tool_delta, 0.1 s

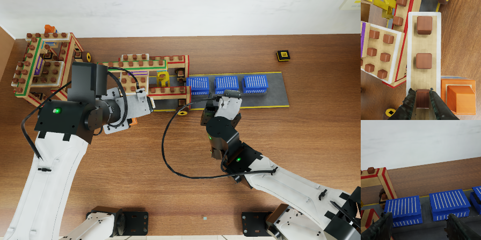R 108 590 300, 4 24 97, 99 13 -7, 48. L -156 551 246, 18 87 45, 26 40 -88, 13. Camera 785, -1 93 36, 100 1 0

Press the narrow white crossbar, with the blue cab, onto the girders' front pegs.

R506518503498503500501 L568471501510508483487
